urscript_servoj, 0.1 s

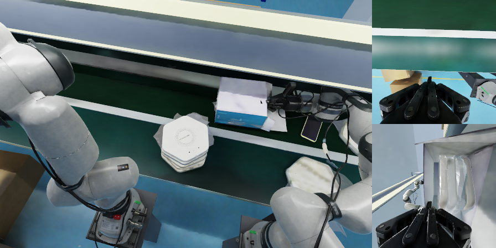R joints -53 78 51 -80 25 90 -35, 586 -217 144, -24 97 5, -2 4 -100, 3. L joints 30 14 32 -100 1 107 59, 277 833 305, -17 -1 -99, 3 -100 1, 0. Camera -116 1 1003, 50 12 -86, 23 -97 0
servoj([-0.9250, 1.3700, 0.8963, -1.3971, 0.4309, 1.5698, -0.6144]) # right
rq_move(246) # right
servoj([0.5182, 0.2484, 0.5645, -1.7452, 0.0221, 1.8624, 1.0258]) # left
rq_move(255) # left

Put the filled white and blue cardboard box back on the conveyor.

servoj([-0.9304, 1.3632, 0.8950, -1.4111, 0.4306, 1.5859, -0.6201]) # right
rq_move(254) # right
